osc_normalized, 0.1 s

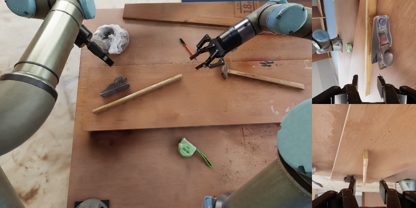R 596 -140 242, -31 78 -54, -93 -37 0, 45. L 606 208 240, -57 -69 -44, 46 18 -87, 37. Camera 272 47 824, 25 -3 -97, -4 -100 2

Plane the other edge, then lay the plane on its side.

done
